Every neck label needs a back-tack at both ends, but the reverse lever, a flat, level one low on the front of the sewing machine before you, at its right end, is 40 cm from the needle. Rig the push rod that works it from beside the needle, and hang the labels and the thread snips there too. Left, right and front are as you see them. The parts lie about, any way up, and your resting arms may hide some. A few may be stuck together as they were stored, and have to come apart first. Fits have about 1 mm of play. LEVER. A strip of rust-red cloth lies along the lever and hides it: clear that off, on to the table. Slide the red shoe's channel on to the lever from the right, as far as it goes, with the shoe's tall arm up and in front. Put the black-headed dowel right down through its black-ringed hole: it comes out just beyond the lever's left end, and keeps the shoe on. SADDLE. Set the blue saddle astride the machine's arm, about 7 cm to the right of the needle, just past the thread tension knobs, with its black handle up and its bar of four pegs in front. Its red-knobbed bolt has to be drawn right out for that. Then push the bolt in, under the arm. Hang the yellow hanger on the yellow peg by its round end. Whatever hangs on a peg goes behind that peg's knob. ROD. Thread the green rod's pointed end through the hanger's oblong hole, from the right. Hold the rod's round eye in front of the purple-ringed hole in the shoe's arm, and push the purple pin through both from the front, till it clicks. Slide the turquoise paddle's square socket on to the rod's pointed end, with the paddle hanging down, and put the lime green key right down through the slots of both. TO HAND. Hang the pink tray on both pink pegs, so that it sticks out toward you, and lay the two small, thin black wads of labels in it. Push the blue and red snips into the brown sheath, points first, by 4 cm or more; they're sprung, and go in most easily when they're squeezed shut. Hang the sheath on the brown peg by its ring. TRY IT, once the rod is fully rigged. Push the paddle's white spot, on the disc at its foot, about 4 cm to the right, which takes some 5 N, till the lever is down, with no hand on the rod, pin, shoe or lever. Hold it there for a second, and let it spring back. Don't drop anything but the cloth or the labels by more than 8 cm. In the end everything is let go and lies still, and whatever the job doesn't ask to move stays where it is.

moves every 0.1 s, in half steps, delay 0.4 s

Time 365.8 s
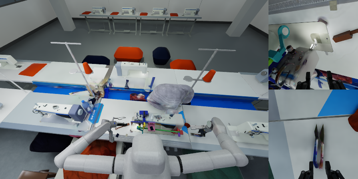C550 R673788330500600500515500599025e646680269 L475757345553580530417542536034e389695268

L428586449475512549500e521488566
L439562458478512539500e520494554
L463536474486508524500e514498535
L487516489495502509500e506500515
L498504496
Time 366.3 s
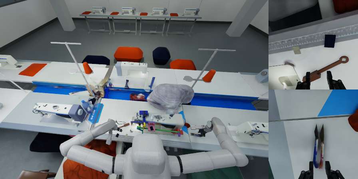C550 R673788330500600500515500599025e646680269 L456784335510599506406508534034e393690282

hold
hold
hold
L500514498500500500507
L500526498500500500507
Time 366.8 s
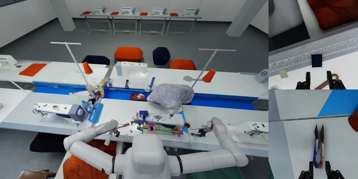C550 R673788330500600500515500599025e646680269 L451788332500600500407500536034e395690289

L500530498498500500505
L502530498
L500530498
L500532498
L500526498
L500526498e501520506
L500528498e503522506
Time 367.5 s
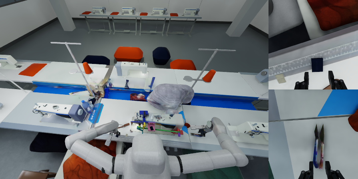C550 R673788330500600500515500599025e646680269 L451795332500600500407500536040e396692291

L502522498
L502514500
L502510502
L502506502500500500467
L502502500500500500467
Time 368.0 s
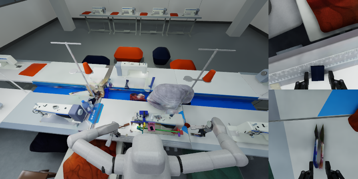C550 R673788330500600500515500599025e646680269 L451801331500600499407500536040e396695292

L500500500500500500478
L500500500500500500483
L502500500500500500483
L502500500500500500483
L500476502
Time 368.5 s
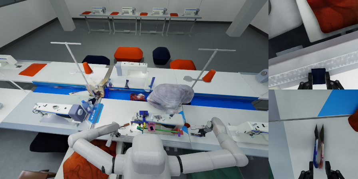C550 R673788330500600500515500599025e646680269 L451803332500600499407500536025e397695293

L500452502
L501436506
L501430506
L503420508
L503412510
L501406510
L499404510
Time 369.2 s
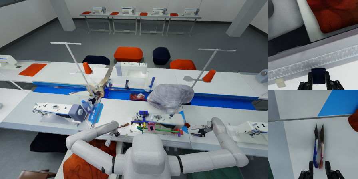C550 R673788330500600500515500599025e646680269 L451794330500600498407501536025e395692290

L499442512
L499482510
hold
hold
hold
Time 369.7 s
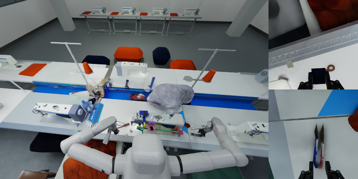C550 R673788330500600500515500599025e646680269 L451772332500600499407500536025e394687284

L507494507502498500490e502496504
L524476532508494497490e510486521
L551452561513490495490e523474542
L580428584517486492490e537462562
L611406593521484490490e553452577
L640390587520482484490e567444581
L668378568516482480490e581440582
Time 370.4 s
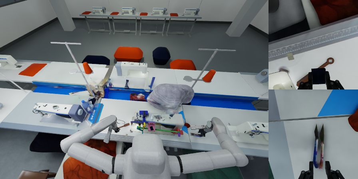C550 R673788330500600500515500599025e646680269 L456767337502600503405501531025e397683289

L685372540512484479490e595440578
L697374503506488477490e604444567
L696384467497490476490e609448557
L682400438490494479490e607454545
L658416420486496483490e600462533
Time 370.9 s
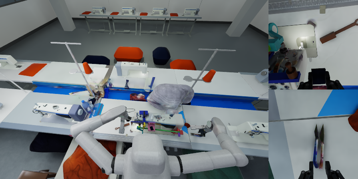C550 R673788330500600500515500599025e646680269 L494740355516597517402514514025e413671306

L628434418487498487490e587472523
L593454428489500493490e568480513
L553472454492500497490e543488507
L522488481e518496502
L506496497
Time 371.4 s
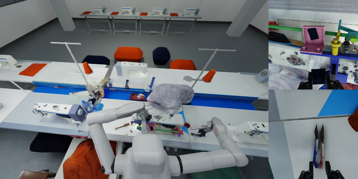C550 R673788330500600500515500599025e646680269 L533718341531595511405530504025e435661317

hold
hold
hold
L500534504e500506504
L497610508494502503490e502522514
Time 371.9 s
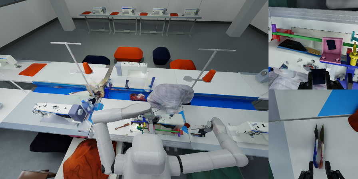C550 R673788330500600500515500599025e646680269 L543713333533594506406533502025e443659319

L484674502487504507490e502538522
L477654488487504507490e502534520
L482576486492504505490e501516510
L493520495
hold
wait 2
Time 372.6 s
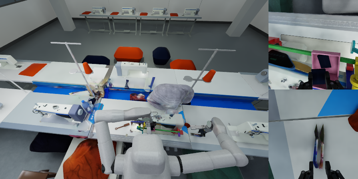C550 R673788330500600500515500599025e646680269 L541740333531595499405531503025e444664322

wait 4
L498510500
L498518500
L498524498
L500524498e508494499
L500524498e508492499
L498524498
L498514498500500502514
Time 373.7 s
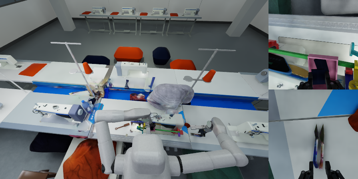C550 R673788330500600500515500599025e646680269 L541743333531595500405531503025e444665322

L498506496500500502510
L500500498500500500507
hold
hold
hold
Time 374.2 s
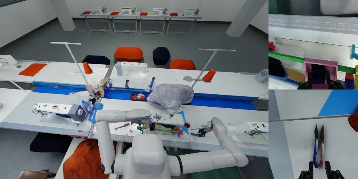C550 R673788330500600500515500599025e646680269 L541748333531595499405531503034e445665322

L494464501
L486426502
L493402507
L499402506
L503440506e501460476
L503478506e504474483
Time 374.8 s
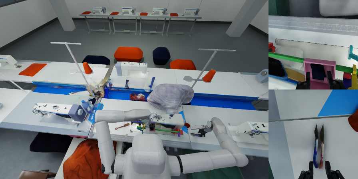C550 R673788330500600500515500599025e646680269 L539741333530595498405530503034e444663321

L498500504
hold
hold
hold
hold
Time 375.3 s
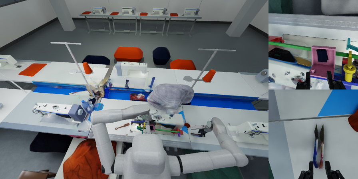C550 R673788330500600500515500599025e646680269 L539729333531595499405531503034e442656316

L500498504e500498498
L502498520506498495500e496500498
L503496542511498491500e488500497
L501494560515500488500e483502496
L498490577521500486500e479502494
L493488587524500483500e473504493
L486484594524502481500e469506491
L477482599526504483500e467506490
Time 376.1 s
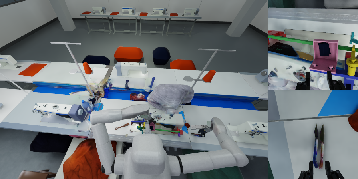C550 R673788330500600500515500599025e646680269 L540728341536593506407536506034e440656316

L467482600529504485500e464506488
L458484593529508487500e462508486
L447488584527512489500e460510484
L437494571523514491500e458512482
L428504560520514496500e458512482
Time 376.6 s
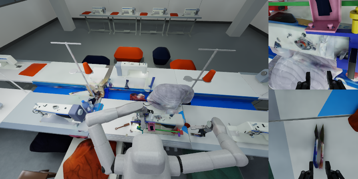C550 R673788330500600500515500599025e646680269 L538724363550583525413546519034e434657314

L419514547516514500500e460514480
L413524534512516503500e459514478
L408534520507518505500e461514478
L400544507501516508500e461516478
L399548495497514508500e463516476
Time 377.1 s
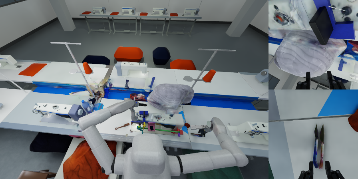C550 R673788330500600500515500599025e646680269 L524722382560572535422546542034e424660310

L400552485495512511500e465516476
L401554479491510511500e469516477
L406552472487508509500e472516479
L412548471487506509500e476514481
L422544468487506507500e478512482
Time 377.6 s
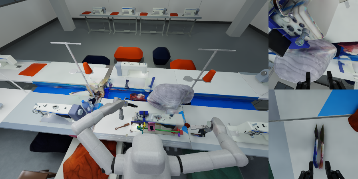C550 R673788330500600500515500599025e646680269 L500732384561574527427539557034e415664305

L432538469487504505500e482510484
L445530474489502505500e487508487
L462520482492500503500e489506491
L479510488e493504493
L489504495e496502496
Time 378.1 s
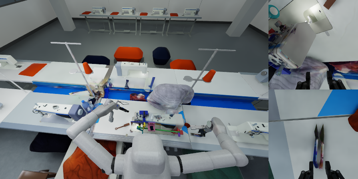C550 R673788330500600500515500599025e646680269 L479745376556582514429539559034e408667300

L498502498
hold
hold
hold
L499514494499504506500e505498508
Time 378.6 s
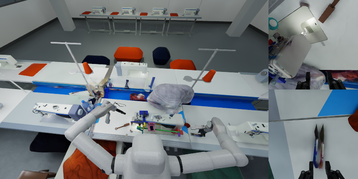C550 R673788330500600500515500599025e646680269 L472748373554583510429540558034e407669299

L496546482496514521500e514500521
L492582467496526535500e526504537
L493608456497536545500e537510548
L491618451497546551500e544518558
L495616452499552548500e551524561
L501604458501552542500e553530559
L506586465502548536500e548532551
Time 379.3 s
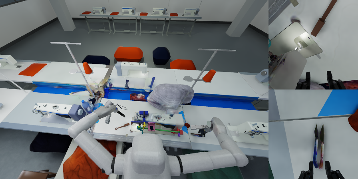C550 R673788330500600500515500599025e646680269 L469763368534594502432523569034e411670305

L511564475501540526500e541528540
L512538483500524514500e527518523
L509516489498510504500e511508509
L504504498
hold
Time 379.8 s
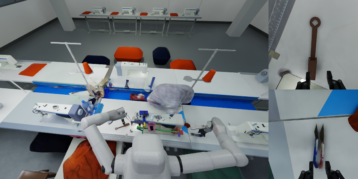C550 R673788330500600500515500599025e646680269 L467786360499600498460502592034e421675316

hold
hold
R500512500500500500523
R498524500500500500523
R500524496498500500515
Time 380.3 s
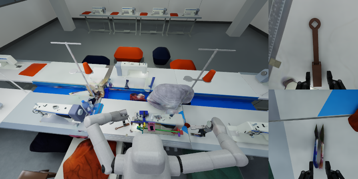C550 R673788330500600500515500599025e646680269 L468789358495600497467501594034e424677319

R501526494
R502528496
R501526494
R502524496
R502524498
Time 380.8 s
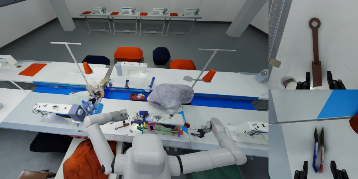C550 R673793331500600501515499599047e645681272 L469789359495600498467501594034e424677319

R502522496
R502520496
R500518498
R500518498
R500516500
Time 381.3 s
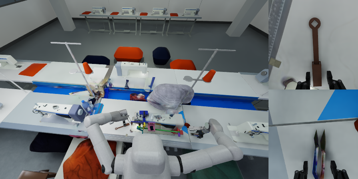C550 R673799330500600500515500599047e644682276 L469789359495600498467501594034e424677319

R500510500
R500504500500498500462e503508494
R500500500500498500462e503508492
R500502496500500500474
R500500498500500500493
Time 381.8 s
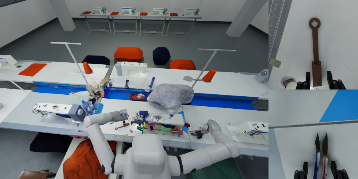C550 R673802330500600500515500599047e644683279 L469789359495600498467501594034e424677319

R500500500500500500495
R500500500500500500494
R500500500500500500494
R500476500500500500504
R500450500
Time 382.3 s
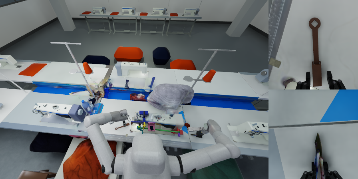C550 R673802330500600500514500599015e644683278 L469789359495600498467501594034e424677319

R499462508
R498484514
R498498504
hold
hold
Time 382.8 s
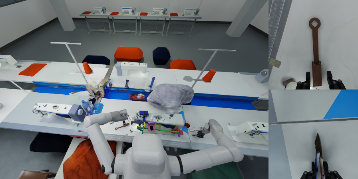C550 R673797329500600498514501599015e645683274 L469789359495600498467501594034e424677319

R506498501500504498500e500500500
R522492502504512496500e501502494
R543484503507524493500e504504483
R563478501509538489500e505508475
R574476496511548487500e506512467
R577476490513556489500e506518463
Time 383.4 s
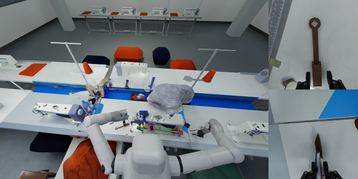C550 R675796330501600500518499598015e645683272 L469789359495600498467501594034e424677319

R574478478513562491500e506524459
R567486469513566495500e506530459
R551494468514570498500e504536463
R537500472512570503500e501542472
R517514468509568509500e500542478
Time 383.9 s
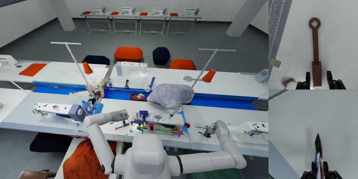C550 R691791328513599505554489584015e646686266 L469789359495600498467501594034e424677319

R502522466505564511500e498544484
R484526482506558515500e497546490
R474526487504550516500e496544496
R468526497504544516500e494540499
R468520501502536516500e494532503
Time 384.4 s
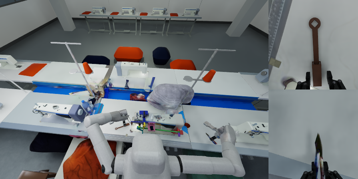C550 R701793316513599502595487529015e647697258 L469789359495600498467501594034e424677319

R472516505501524512500e496524504
R483508508503514508500e498514502
R492504503502506504500e498506500
hold
hold
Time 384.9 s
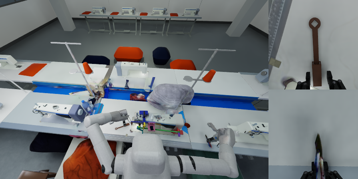C550 R694798313502600499600498495015e646705257 L469789359495600498467501594034e424677319

hold
hold
hold
R500506502
R500512500
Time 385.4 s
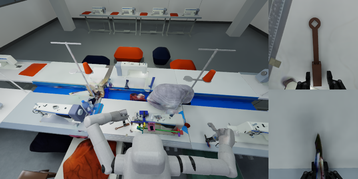C550 R693799314499600500600501491015e646707257 L469789359495600498467501594034e424677319

R500516500
R502516500
R500510502500500500528
R500502500500500500528
R500500500500500500520
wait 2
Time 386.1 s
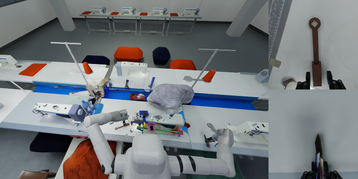C550 R693802314499600500600501491019e645709258 L469789359495600498467501594034e424677319

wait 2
R502466498
R502434498
R508416497
R505420489
R502426484494498499500
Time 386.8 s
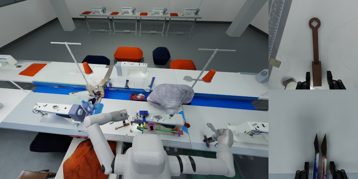C550 R692801314499600501600501490043e645708258 L469789359495600498467501594034e424677319

R500430484
R497462492
R498492498
R498502496
hold
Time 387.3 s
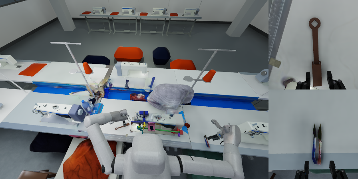C550 R693778314500600500600500491043e647698254 L469789359495600498467501594034e424677319

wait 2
R506506495500498498500e500504496
R520518484499492490500e496512486
R541532467498484480500e495524472
R555544454497476472500e489536459
R567550448496468464500e484546447
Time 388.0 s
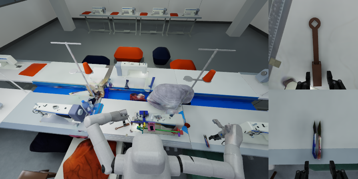C550 R693777314500600500600500491043e646699252 L469789359495600498467501594034e424677319

R569550450498462460500e475554438
R564544459501458458500e468558431
R555536468505456455500e458558424
R540522480507452453500e449558423
R519510492509450455500e439556422
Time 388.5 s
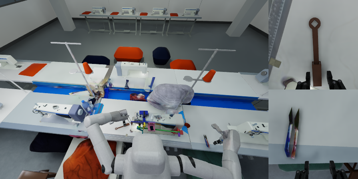C550 R708786305527596500596474514043e644706243 L469789359495600498467501594034e424677319

R494498503511450457500e431554425
R473490507512450459500e426548430
R451484511512452464500e425542436
R437482509511456471500e423534444
R430480508509460475500e426528452
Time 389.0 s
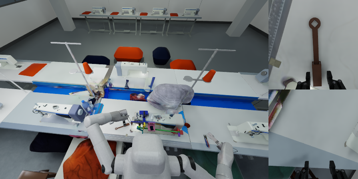C550 R721789302563572529554432550043e630721224 L469789359495600498467501594034e424677319

R428484506508466479500e433522461
R436488503506474485500e444516470
R448492500505480491500e457510478
R470494497504488496500e474506487
R490498497e489502495
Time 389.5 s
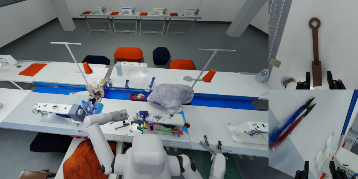C550 R706783306562549561509418556043e613729211 L469789359495600498467501594034e424677319

hold
hold
hold
hold
R504498500500500496500e502500500
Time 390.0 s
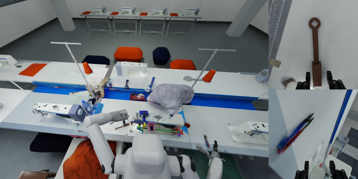C550 R699782306558545568500416555043e607731207 L469789359495600498467501594034e424677319

R520498496495498487500e510496503
R539500490491496473500e521490506
R551496488486492459500e531484509
R551494490480484450500e538480512
R542490501478474444500e542478516
R525494509473464441500e546474519
R500502518469454439500e547472521
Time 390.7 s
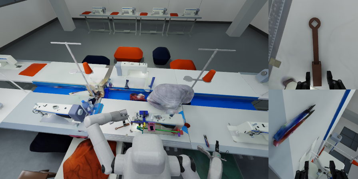C550 R705780305563538568485420558043e609730208 L469789359495600498467501594034e424677319

R476516521465446441500e545470523
R456532517464438450500e543472525
R442546504463436458500e539472526
R442556488464442466500e535474522
R445556478465448474500e528478519
